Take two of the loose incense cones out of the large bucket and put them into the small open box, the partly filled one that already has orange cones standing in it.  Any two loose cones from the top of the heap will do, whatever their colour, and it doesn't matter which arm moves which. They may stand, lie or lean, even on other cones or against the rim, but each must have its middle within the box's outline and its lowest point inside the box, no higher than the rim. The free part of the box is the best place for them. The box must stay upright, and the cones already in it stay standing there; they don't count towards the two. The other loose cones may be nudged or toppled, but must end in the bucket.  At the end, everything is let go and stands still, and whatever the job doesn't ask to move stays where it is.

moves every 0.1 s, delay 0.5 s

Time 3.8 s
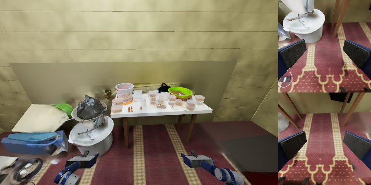C525 R594694369497569573600501503086e601641240 L405692367499567574600500502086e401642238 E500524

R499481500e500482499 L498481502e500482501
R498482500e500482500 L498480501e499482501
R498482500e499482500 L498480501e499482500
R499481500e499482500 L499481502e500482501
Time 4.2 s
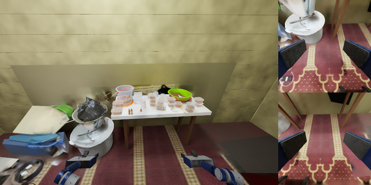C525 R594694369497569573600501503086e601641240 L405692367499567574600500502086e401642238 E500524

R499481500e500482500 L499481502e500482501
R499481500e500482500 L498480501e500482501
R499481501e499482500 L498481501e499482500
R499481501e499482500 L499481502e499482501
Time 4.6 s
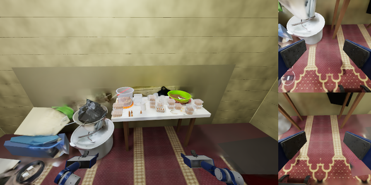C525 R594694369497569573600501503086e601641240 L405692367499567574600500502086e401642238 E500524

R499481500e499482499 L499480502e500482501
R498482500e500482499 L498480501e500482501
R498482500e500482500 L498481501e499482501
R499481500e499482499 L499481502e499482501
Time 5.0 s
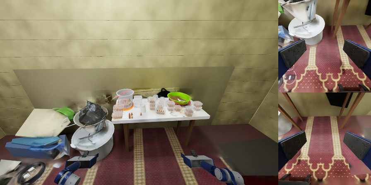C525 R594694369497569573600501503086e601641240 L405692367499567574600500502086e401642238 E500524

R499481500e499482499 L499480502e500482501
R499481500e500482500 L498480502e500482501
R499481500e500482500 L498481501e499482501
R499482500e499482500 L499481501e499482500
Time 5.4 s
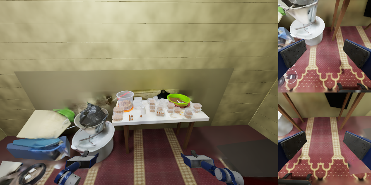C525 R594694369497569573600501503086e601641240 L405692367499567574600500502086e401642238 E500524

R499482501e499482500 L499481502e500482501
R498485501e499486500 L498484502e500486501
R498492500e499493499 L498491502e500493501
R499498500e499496499 L499497501e500496500
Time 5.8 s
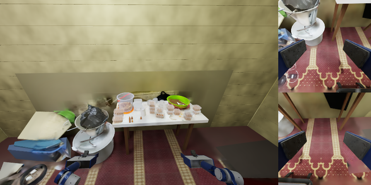C525 R594694369497569573600501503086e601642240 L405692367499567574600500502086e401642238 E500524

Re500496499 L499498501e499496500
Re500496499 L498498502e499496501
R499498500e499496499 L498498502e500496501
R499498500 L499498501
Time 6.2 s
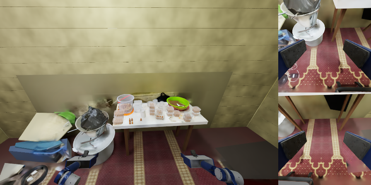C525 R594693369496569573600501504086e601641240 L405691367498567574600500502086e400642238 E500524

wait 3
L483484490495499500494
L467469480490497499494
L461462477489497499493
L462462477489497499494
L462463477489497499492
L462463477489497499494
L462462477489497499492
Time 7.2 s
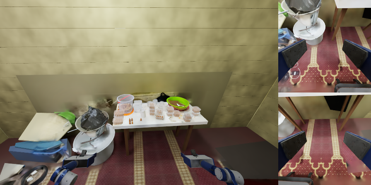C525 R594693369497568573600501504086e601641240 L398685363497572569600499505081e395640239 E500524

L462461477490497499494
L462462477490497499493
L462462477489497499494
L462461478489497499492
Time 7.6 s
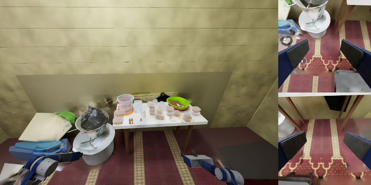C525 R594693369497568573600501504086e601641240 L382670352496583555600498509072e380636246 E500524

L461461478489497499494
L461461477489497499492
L462461477490497499494
L462461477490496499492
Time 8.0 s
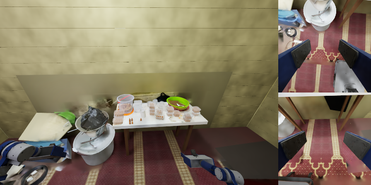C525 R594693369497568573600501504086e601641240 L366654342496591541599498514062e368627255 E500524

L462461477489496499494
L478476487494498500500
L494492497
hold
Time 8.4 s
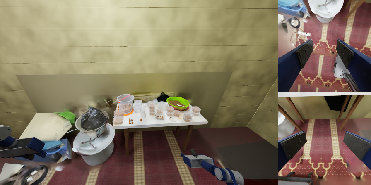C525 R594693369497568573600501504086e601641240 L350639331496597525598499519052e357615265 E500524

hold
hold
E693602
E693602
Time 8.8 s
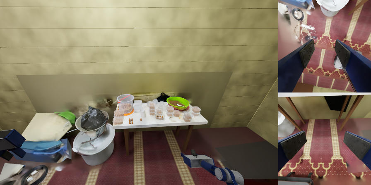C525 R594693369497568573600501504086e601641240 L340628326496599516597501523047e350605269 E502527

E650559
E579514
E521501
hold
hold
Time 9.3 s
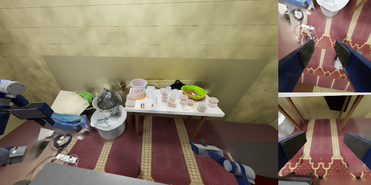C543 R637689320525568569594501465086e595637199 L386624378502599516599501484047e373601322 E516536

B505500498
B510499495
B515499492
B518499491
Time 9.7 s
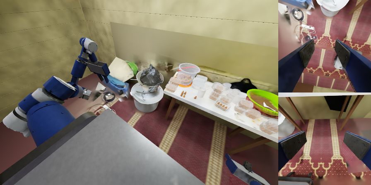C546 R655688280542568559581501441086e581636175 L429624403506599515591501457047e402600353 E538545

B519499491
B519498491
B519498491
B519498490
B519498490
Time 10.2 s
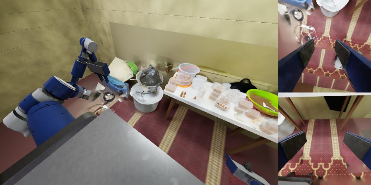C546 R655688280542568559581501441086e581636175 L429624403506599515591501457047e402600353 E538545

B519498490
B519498490
B519498490
B519499491
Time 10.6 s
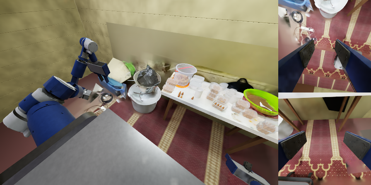C546 R655688280542568559581501441086e581636174 L429624403506599515591501457047e402600353 E538545

B519499491
B519499490
B519498490
B519498490
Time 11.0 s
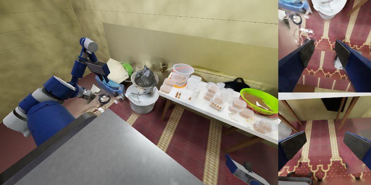C546 R655688280542568559581501441086e581636175 L429624403506599515590501457047e402600353 E538545

B519498491
B519498491
B519498490
B519498490
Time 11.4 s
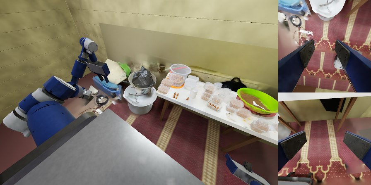C546 R655688280542568559581501441086e581636175 L429624403506599515590501457047e402600353 E538545

B519498490
B519499490
B519499491
B519499491
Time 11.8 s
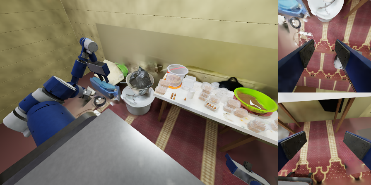C546 R655688280542568559581501441086e581636174 L429624403506599515590501457047e402600353 E538545

B519498491
B519498491
B519498490
B520498490
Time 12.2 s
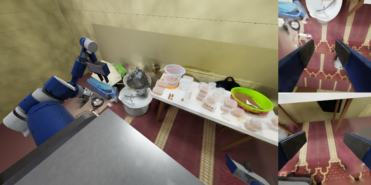C546 R655688280542568559581501441086e581636174 L429624403506599515590501457047e402600353 E538545

B520498490
B520498490
B519499491
B519499491
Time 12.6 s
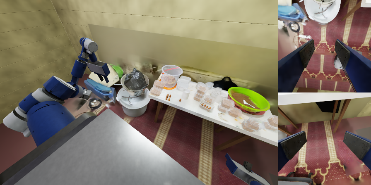C546 R655688280542568559581501441086e581636174 L429624403506599515590501457047e402600353 E538545

B519499490
B519498490
B519498490
B519498491
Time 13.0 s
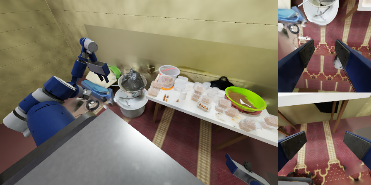C546 R655688280542568559581501441086e581636174 L429624403506599515590501457047e402600353 E538545

B519498491
B519499491
B519499490
B519499490
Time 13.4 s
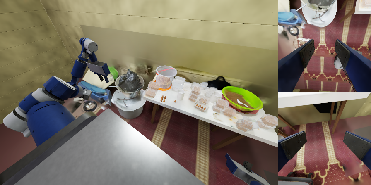C546 R655688280542568559581501441086e581636175 L429624403506599515590501457047e402600353 E538545

B519498490
B519498490
B520498490
B520498491
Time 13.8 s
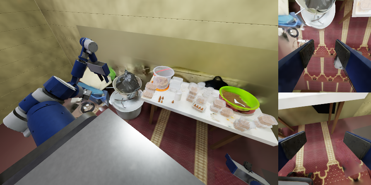C546 R655688280542568559581501441086e581636174 L429624403506599515590501457047e402600353 E538545

B520499491
B519499490
B519499490
B519498490
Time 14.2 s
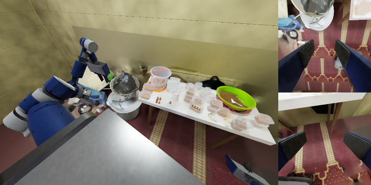C546 R655688280542568559581501441086e581636175 L429624403506599515590501457047e402600353 E538545

B519498491
B519498491
B519499490
B519499490
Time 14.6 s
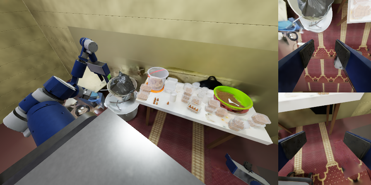C546 R655688280542568559581501441086e581636175 L429624403506599515590501457047e402600353 E538545

B519499490
B519498490
B519498491
B520498491
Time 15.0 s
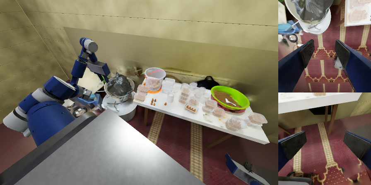C546 R655688280542568559581501441086e581636174 L429624403506599515590501457047e402600353 E538545

B520499491
B520499490
B519499490
B519498490
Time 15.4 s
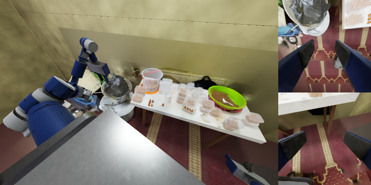C546 R655688280542568559581501441086e581636175 L429624403506599515590501457047e402600353 E538545

B519498490
B519498490
B519499491
B519499491
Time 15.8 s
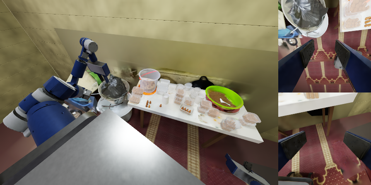C546 R655688280542568559581501441086e581636174 L429624403506599515590501457047e402600353 E538545

B519499491
B519499490
B520498490
B520498490
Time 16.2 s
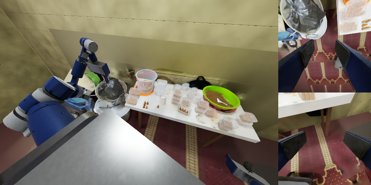C546 R655688280542568559581501441086e581636175 L429624403506599515590501457047e402600353 E538545

B520498490
B519499490
B519499491
B519499491
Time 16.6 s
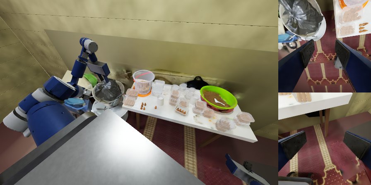C546 R655688280542568559581501441086e581636175 L429624403506599515590501457047e402600353 E538545

B519499491
B519498490
B519498490
B519498490
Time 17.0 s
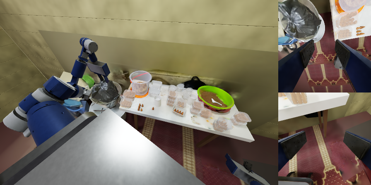C546 R655688280542568559581501441086e581636175 L429624403506599515590501457047e402600353 E538545

B519499490
B519499491
B520499491
B520499490
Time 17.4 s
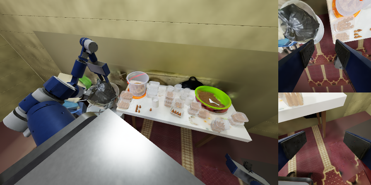C546 R655688280542568559581501441086e581636175 L429624403506599515590501457047e402600353 E538545

B520499490
B519499490
B519499490
B519498491
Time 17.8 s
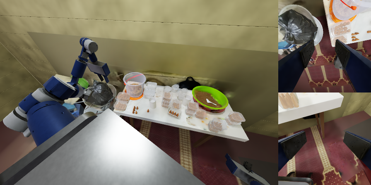C546 R655688280542568559581501441086e581636174 L429624403506599515590501457047e402600353 E538545

B519498491
B519498490
B519499490
B519499490
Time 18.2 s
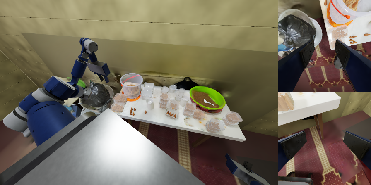C546 R655688280542568559581501441086e581636174 L429624403506599515590501457047e402600353 E538545

B519499490
B520499491
B520499491
B520499491
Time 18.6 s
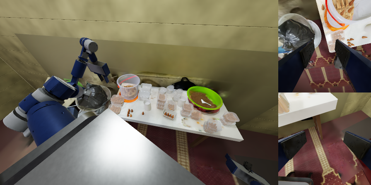C546 R655688280542568559581501441086e581636175 L429624403506599515590501457047e402600353 E538545

B519499490
B519499490
B519499490
B519498490
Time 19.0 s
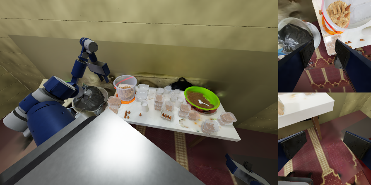C546 R655688280542568559581501441086e581636174 L429624403506599515590501457047e402600353 E538545

B519498491
B519498491
B519499491
B519499490
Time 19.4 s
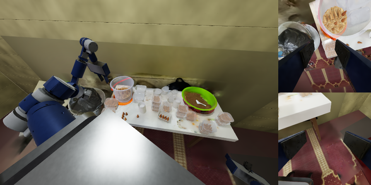C546 R655688280542568559581501441086e581636174 L429624403506599515590501457047e402600353 E538545

B520499490
B520499490
B520499490
B519499491
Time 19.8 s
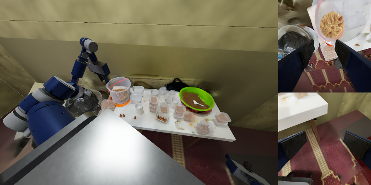C546 R655688280542568559581501441086e581636174 L429624403506599515590501457047e402600353 E538545

B519499490
B519499490
B519499490
B519499490
